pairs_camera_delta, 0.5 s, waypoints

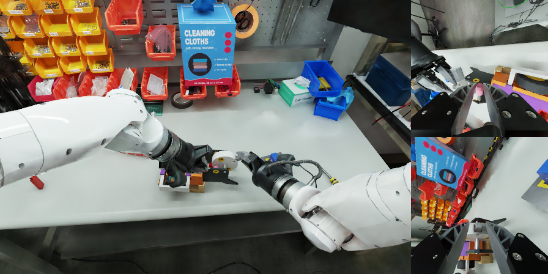R 107 67 681, -49 -38 78, 49 62 61, 32. L -8 88 633, 49 42 76, -87 31 39, 14. Camera 658, 0 -69 -73

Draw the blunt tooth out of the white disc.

R: position x=-2 y=-2 z=+3 rotation rx=+0.0 ry=+0.3 rz=-0.2 grip=-32 | L: position x=+0 y=+0 z=+0 grip=-14
